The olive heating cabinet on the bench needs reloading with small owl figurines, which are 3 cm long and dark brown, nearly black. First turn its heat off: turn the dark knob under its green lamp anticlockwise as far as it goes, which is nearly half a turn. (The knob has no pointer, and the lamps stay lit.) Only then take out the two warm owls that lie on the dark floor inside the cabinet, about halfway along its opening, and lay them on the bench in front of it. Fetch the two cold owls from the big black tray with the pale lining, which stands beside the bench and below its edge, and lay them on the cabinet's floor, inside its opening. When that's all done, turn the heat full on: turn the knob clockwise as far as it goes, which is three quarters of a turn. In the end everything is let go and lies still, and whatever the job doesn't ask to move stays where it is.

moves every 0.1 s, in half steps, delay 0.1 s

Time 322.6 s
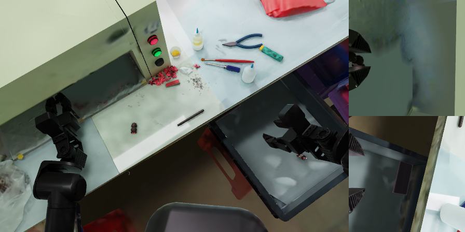C573 R555732301462585536567499574050e625643222 L376711332457524587589500545022e403690193

R607584464486500484500
R605584462484500485500
R607584464484500485500
R607584464486500486500e496524487
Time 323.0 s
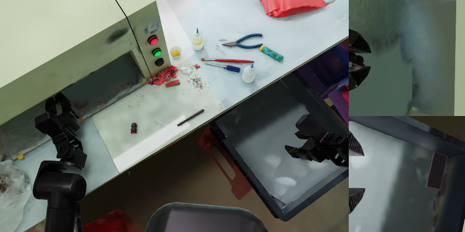C573 R577749294471592527567499575050e626642219 L376711332456524587589500545022e403690193

R598590467486500486500e490540488
R592594468486500486500
R563598484491500491496
R540604492493500495500
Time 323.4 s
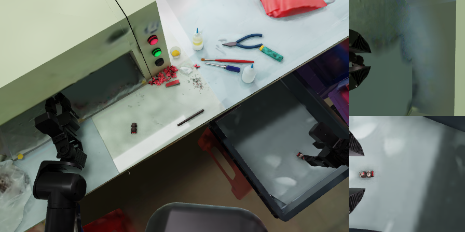C573 R596767289480596518566499576050e623650218 L376711332456524587589500545022e403690193

R514578498
R504548503
R499520506
R500508500
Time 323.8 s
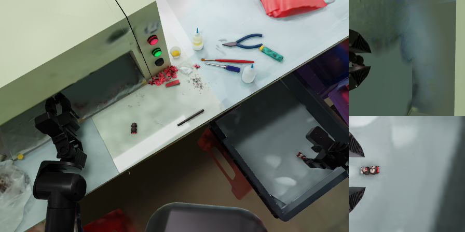C573 R599781288481597516566500575047e619660220 L376711332456524587589500545022e403690193

R502500502
hold
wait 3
L508500487
L514498474
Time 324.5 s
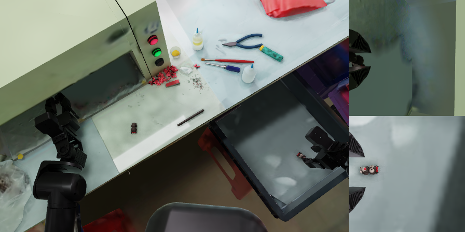C573 R599782289482597516566500575047e618661220 L376711331456524587589500545022e404690192

L533500445
L547498418
L566502401
L579504397
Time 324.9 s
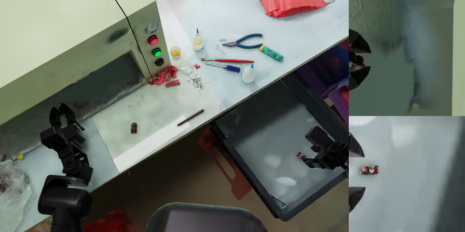C573 R599782289482597516566500576047e618661220 L383710319456523587589501546022e407687181

L603508423493502495490
L623512451487502492490
L618518474489504492490
L602532482491502493490
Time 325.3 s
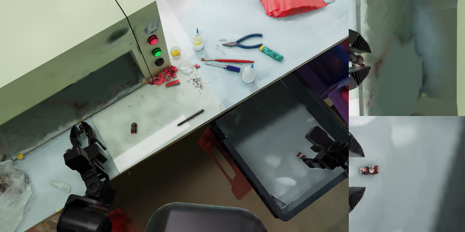C573 R599782289482597516566500576047e618661220 L403711305456528585589501546022e413683169

L562536490495502495490
L533536497e484502512
L509524497500500500521e472498512
L506510501498502500521
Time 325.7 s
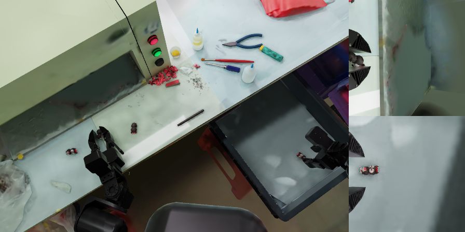C573 R599782289482597516566500576047e618661220 L413717302457532584589500546022e415684169

L506502501498502498518
L504500503500500500508
L502484498
L507468495e480490499
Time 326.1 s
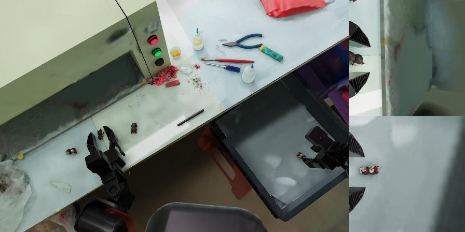C573 R599782289482597516566500576047e618661220 L414717302457532584589500545041e412683170

L546454493500524500500e453468489
L586450493500548500500
L609470491498560500500
L620486497496566499500
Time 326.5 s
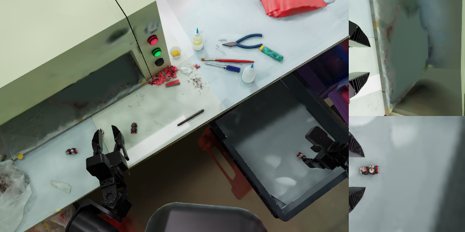C573 R599782289482597516566500576047e618661220 L426709302477532592597500524041e404677169

L585496497496548501500
L551496498500530502500
L525500498500514500500e491496503
L506502499
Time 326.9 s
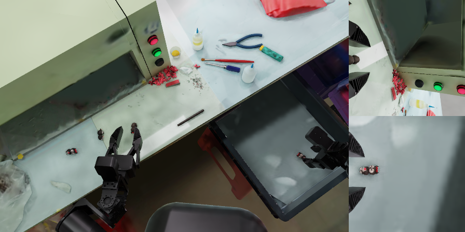C573 R599782289482597516566500576047e618661220 L442707301506534594600500493041e393671172

hold
hold
hold
R498514500 L501512504
R496526499 L500522510
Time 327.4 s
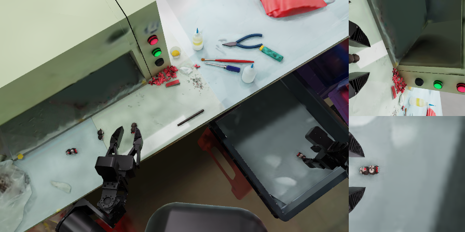C573 R599782289482597516565500576047e618662220 L442708301507534594600500493041e394672172

R492548501 L501538518
R491566503 L502552527
R492554501 L502544523
R500536502 L501528516
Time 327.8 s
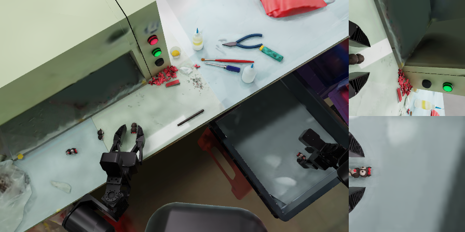C573 R597792289481597516565501576047e613669222 L443716305507534594600500492041e396676175

R503514507500502498460 L503512509500500500460
R502504500500502498460 L502504502500500500460
R504500501502500498463 L502500500500500500468
R502500500500500500482 L502500500500500500484
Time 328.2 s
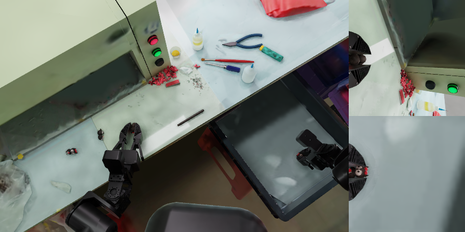C573 R596795290482597516566500575017e611671223 L443718307507534594600501492017e397678176

R504500499500500500484 L500500500500500500484
R504500499500500500484 L500500500500500500484
R504500499500500500484
R507488497 L501484506
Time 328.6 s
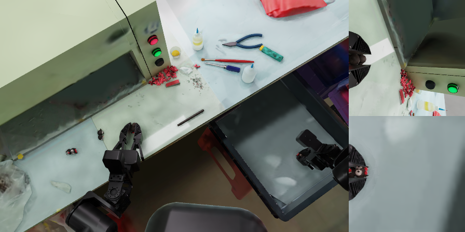C573 R596795290482597516566500576017e611671223 L443718307507534594600501492017e397678176

R507476495 L502468512
R507452495 L499454518
R509434491 L499454518
R509444495 L498470512
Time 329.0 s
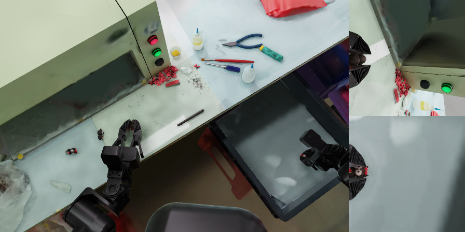C573 R598788288482597515566500575017e615667221 L443713308507535593600500493017e396678178

R503464496e515478482 L499486506e506504499
R499484496e506494487 Le507504495
R500494498
hold
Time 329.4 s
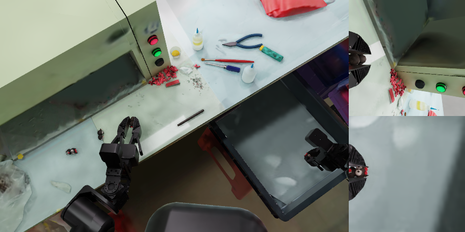C573 R599782287482597516566500575017e618661218 L443711310507534594600500493017e397679178

hold
hold
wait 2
R495486503 L485500504500496500490
R493472507 L470498509500492500490
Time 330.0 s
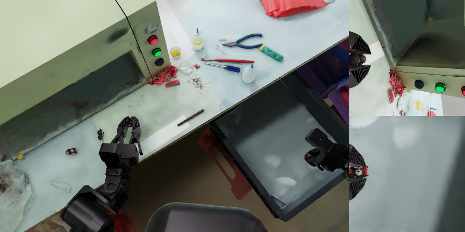C573 R599782287482597516566500575017e619661218 L443710310507534594600500493017e397679178

R479440519 L436498520500482500490
R465416527504500503490 L406498530500476500490
R437402539509500506490 L384496540500470500490
R420406534509500507490 L373494545500466502490
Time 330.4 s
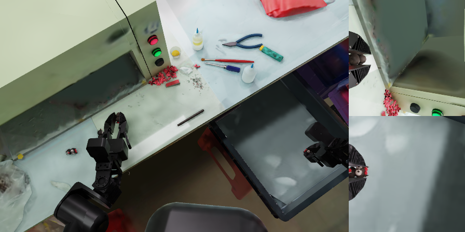C573 R594769290481597516566500575017e621655219 L429710314494534594600500506017e399681179

R402410533511500510490 L385498563502472500490e526540543
R402414533511500510490e498506500 L396502581502476500490e524548567
R400416531511500510490e491520503 L428512594500486500490
R396416530512502512490 L457514603
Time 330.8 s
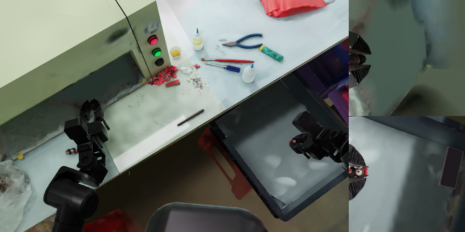C573 R575751296476594522567500574017e622653220 L407711327477535591597500524017e402687188

R396416530510500512490 L480520574
R399414535511500510490 L491522543
R397414534513500510490 L497514518
R395414534512500512490 L501506506
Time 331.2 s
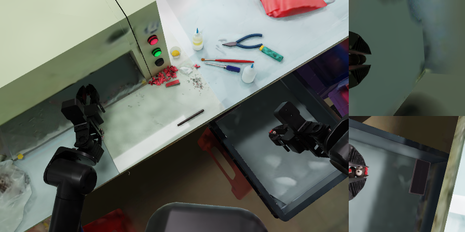C573 R555735301469591528568500573017e617661224 L402714340476534591597501525017e402691200

R392420531510498512490
R390424531511496510490
R382432526511490510490
R379438523509488509490
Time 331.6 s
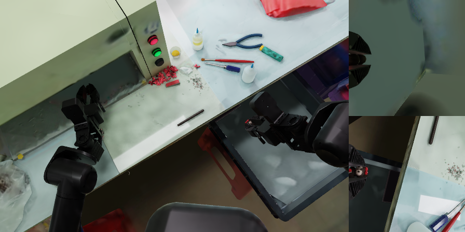C573 R532720306462586533566500575017e605673235 L402714340476534591597500525017e402691200

R380454517505486505490e451488591
R376464513505482505490
R373474508503478505490
R370484500501474504490
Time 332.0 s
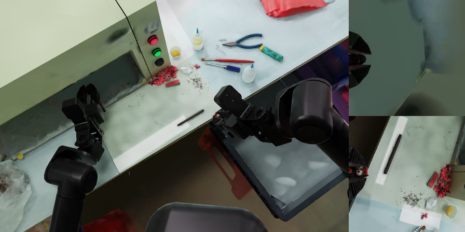C573 R507710309454583532558500582017e593673252 L403715340476534591597500525017e403691200

R371496498502472502490e434476571
R370502491502470500490e436464569
R374510490502468498490
R372514488500466498490
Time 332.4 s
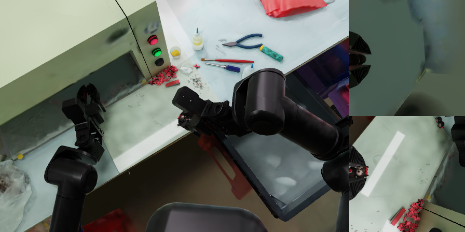C573 R480709308447582523540500592017e578669266 L403715340476534591597500525017e403691201

R372516488500466498490
R372516490502466498490
R390526493500470498490e419450540
R408536495501476496490e423460526
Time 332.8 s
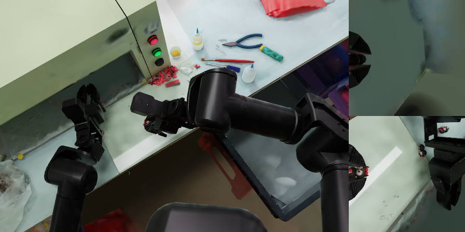C573 R453712305442581509516501599017e562661276 L403715340476534591597500525017e403691201

R449540502503488496490
R478536501
R495524503
R496508497
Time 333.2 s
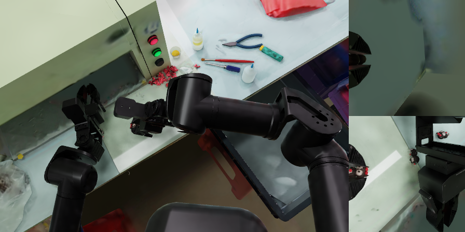C573 R444719305443582505508500600017e553658279 L403715340476534591597500525017e403691201

hold
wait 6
R500502500500500500521 L500500500500500500521
R502502500500500500521 L500500500500500500521
R502502500500500500517 L500498500500500500517
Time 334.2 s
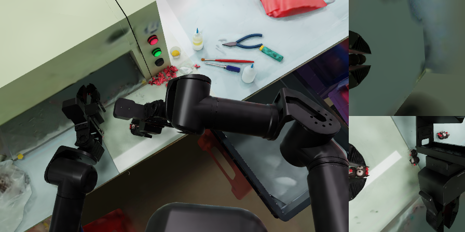C573 R443719305443582505508500600024e553658278 L403715340476534591597500525024e403691200

R500498502500500500507 L500498500500500500507
R504484501 L502492488
R506470501 L505484479
R520448525517506507500 L510482447
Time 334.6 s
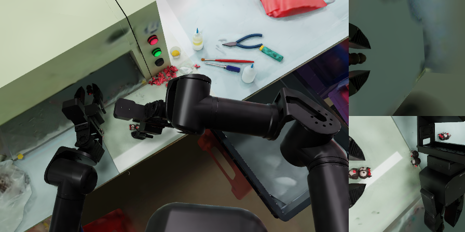C573 R444717304443582504508500600036e556658278 L403713339477534591597500525036e402690197

R537436546534514514500 L516480422
R556452570557524521506 L526486399
R563470589577532528506 L532484388
R568488582578532529508 L559490398500510500507
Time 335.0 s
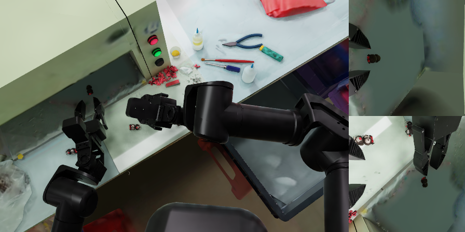C573 R455706323437561548529461587040e568663273 L409709320477534591597500525036e403685183

R567492575577530528505 L584494416500520500508e509454420
R563496573569530525506 L607500438498528500514e502464448
R562506571561528522500 L617500454496530497511
R543508549540520514500e490542464 L609498465498530500514
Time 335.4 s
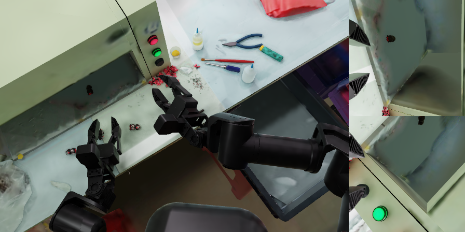C573 R466701338443517580553433552046e579673262 L425708308490534594599501510046e403678170

R528514531523512508500e486530475 L598498469500528500510
R510498516511506506500 L568500478500518500508
R505502507 L543500485498510498505
L519498493
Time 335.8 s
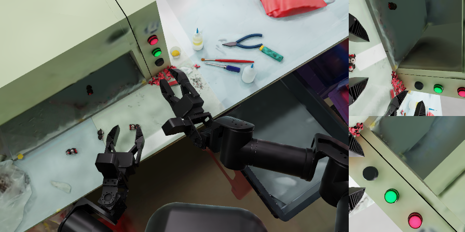C573 R471702344449500586560429536047e577678258 L442708303505534594600500494058e401675169

L507500497
hold
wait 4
L502510502
L501520508
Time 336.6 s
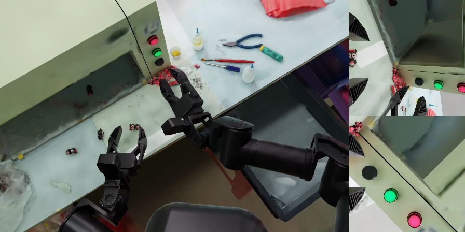C573 R471702344449500586560429536047e577678258 L444708302507534594600500493060e400676170

L499538518
L500550526502500502500
L501542522
L499528516
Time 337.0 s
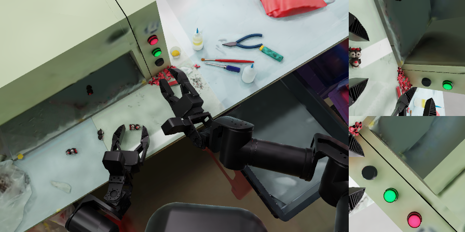C573 R471702344449500586560429536047e577678258 L444716306507534594600501492060e402679172

L498512510500500500460
L497504504500500500460
L498500502500500500460
L498500502500500500466
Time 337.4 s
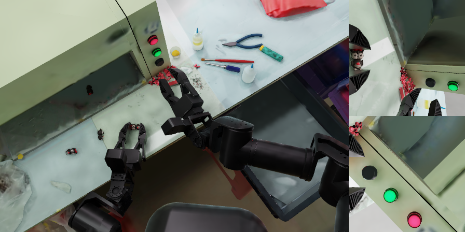C573 R471702344449500586560429536047e577678258 L444718307507534594600501492032e402680174

L498500502500498500470
L496500501500498500470
L498500502500500500470
L499484508
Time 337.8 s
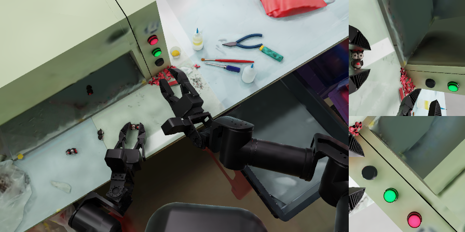C573 R471702344449500586560429536047e577678258 L444718307507534594600500492031e402680174

L498468512
L499454518
L501454518
L500470512
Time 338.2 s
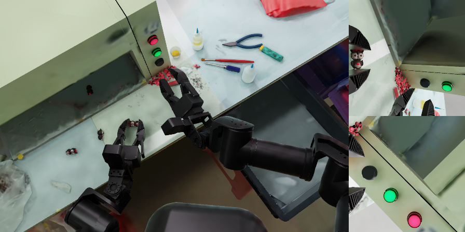C573 R471702344449500586560429536047e577678258 L444713309507535593600500492031e402681175

L499484506e508504499
Le509502495
L500496500
hold
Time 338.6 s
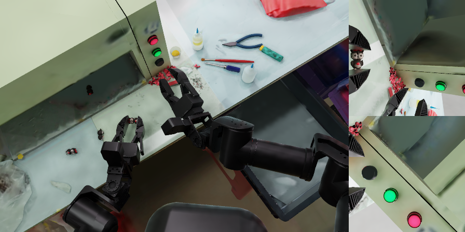C573 R471702344449500586560429536047e577678258 L444710310507534594600501492031e403682176

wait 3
L488498514502494500490
L476498526502488500490
L446498558500474500490
L424494583500462500490
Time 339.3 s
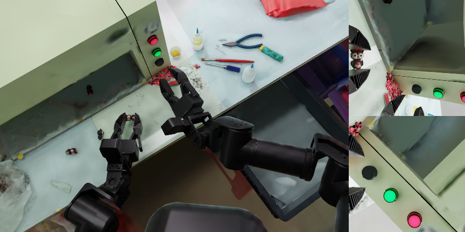C573 R471702344449500586560429536047e577678258 L440710314500534594600501499031e406685179

L416490608502462500490
L420496619502468498490
L436504623502480500490
L456514623502492500490
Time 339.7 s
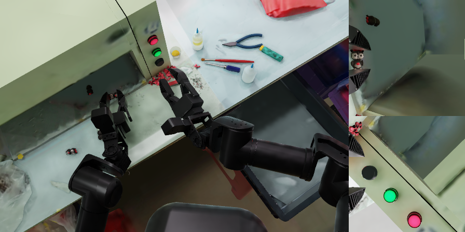C573 R471702344449500586560429536047e577678258 L425710335478534591597500523031e415696197

L474520587
L486522550
L499516522498500500521e484496522
L501506508498500500521e480494511
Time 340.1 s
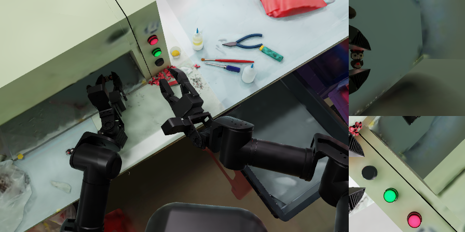C573 R471702344449500586560429536047e577678258 L420714350476534591597500526031e416698211

L502498502502502500518
L502502500500500500508
L504498488
L507488479
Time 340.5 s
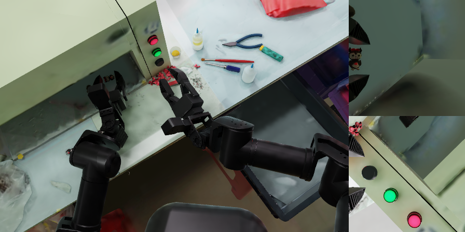C573 R471702344449500586560429536047e577678258 L420714350476534591597500526050e414698211

L515480446e483492453
L519482418e481488428
L527484395
L533484382500504500500
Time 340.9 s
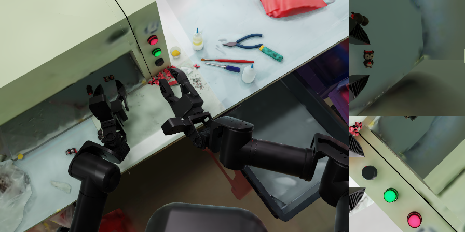C573 R471702344449500586560429536047e577678258 L423710338475534591597500526050e412696202

L528480389500508500500
L524478401500510500500
L513480431500508500500
L507488457498508500500
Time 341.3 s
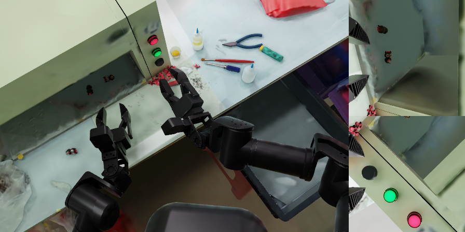C573 R471702344449500586560429536047e577678258 L428706317480533592598500521050e408689183

L501492482
L499496494e506498491
Le509502495
hold
